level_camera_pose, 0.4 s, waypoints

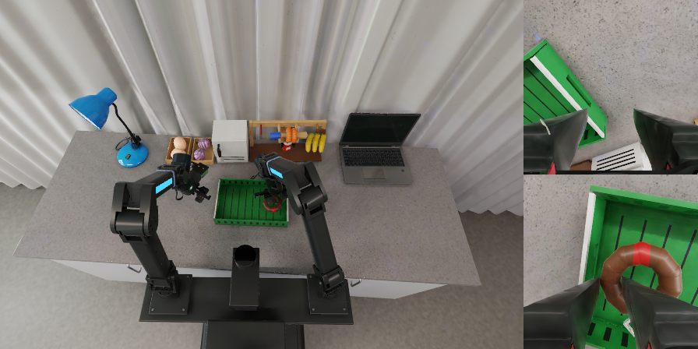R 73 1024 472, 21 97 -11, -97 19 -14, 23. L -253 975 484, 13 97 22, -86 0 51, 49. Camera 1094, 0 86 50, 100 0 0
R518756368521597489403519486023 L437744371513597522414500551049

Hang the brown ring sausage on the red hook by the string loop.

R516743379509598519402512485000 L437744371513597522414500551050
